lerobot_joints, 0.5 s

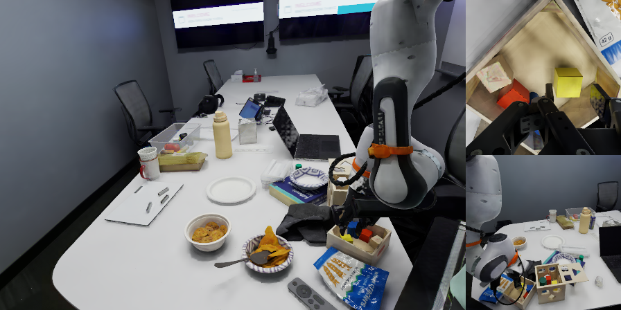R joints -15 28 -10 -166 -18 203 39, 307 -103 63, 13 0 -99, 71 69 9, 44. Camera 86 544 626, 67 -62 -42, -71 -70 -8
{"j1.pos": -15.1, "j2.pos": 28.4, "j3.pos": -9.7, "j4.pos": -166.1, "j5.pos": -18.1, "j6.pos": 203.4, "j7.pos": 38.9, "grip.pos": 50}

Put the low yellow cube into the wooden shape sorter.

{"j1.pos": -13.7, "j2.pos": 34.9, "j3.pos": -9.6, "j4.pos": -163.0, "j5.pos": -16.1, "j6.pos": 206.8, "j7.pos": 39.6, "grip.pos": 50}
